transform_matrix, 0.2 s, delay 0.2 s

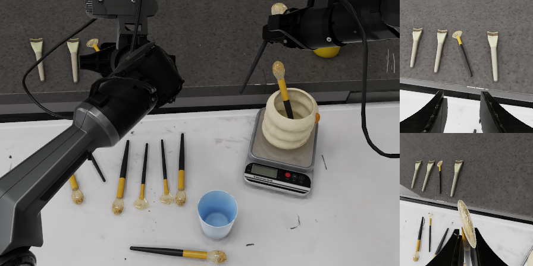R 482 -139 329, 59 57 -57, 35 -82 -45, 6. L 493 109 274, 75 32 -58, 22 -95 -23, 29. Camera 8 -8 717, 59 -2 -81, -4 -100 0
right matrix: 0.724 0.353 0.592 0.482 -0.064 -0.821 0.567 -0.139 0.686 -0.448 -0.572 0.329; gripper: 0.006
left matrix: 0.626 0.218 0.749 0.493 -0.047 -0.948 0.316 0.109 0.779 -0.233 -0.583 0.274; gripper: 0.029

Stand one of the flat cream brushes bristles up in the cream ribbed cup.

right matrix: 0.628 0.409 0.662 0.481 0.034 -0.864 0.502 -0.167 0.777 -0.293 -0.557 0.356; gripper: 0.000
left matrix: 0.660 0.190 0.727 0.543 0.040 -0.975 0.218 0.109 0.750 -0.115 -0.651 0.244; gripper: 0.030
